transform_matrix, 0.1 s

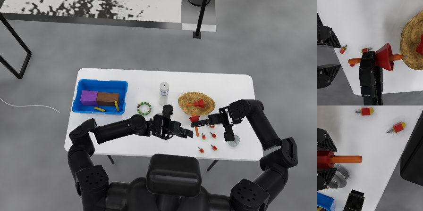R 441 -147 132, 2 63 -78, -35 73 58, 33. L 364 -107 165, 5 -65 -76, -9 -76 64, 33. Camera -26 35 1298, 44 3 -90, 9 -100 1
right matrix: -0.938 -0.346 0.025 0.441 -0.254 0.734 0.630 -0.147 -0.236 0.585 -0.776 0.132; gripper: 0.033
left matrix: 0.995 -0.090 0.048 0.364 -0.038 -0.761 -0.648 -0.107 0.095 0.643 -0.760 0.165; gripper: 0.033

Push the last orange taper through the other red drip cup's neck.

right matrix: -0.874 -0.486 0.012 0.457 -0.396 0.726 0.562 -0.144 -0.282 0.487 -0.827 0.141; gripper: 0.018
left matrix: 0.995 -0.091 0.047 0.363 -0.039 -0.760 -0.649 -0.107 0.094 0.644 -0.759 0.165; gripper: 0.034
